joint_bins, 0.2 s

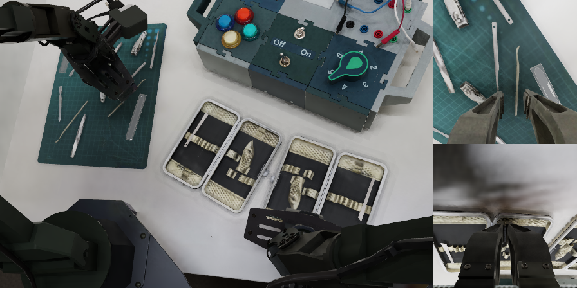R joints 87 23 44 -42 29 -41, 76 -2 16, 29 1 -96, 21 97 8, 0. L joints 6 18 40 0 31 47, 306 324 38, -1 1 -100, -66 -75 0, 19. Camera -4 -1 712, 28 19 -94, 5 -98 -18

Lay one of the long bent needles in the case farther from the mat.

128 128 128 128 128 128 0 128 130 128 128 126 128 72
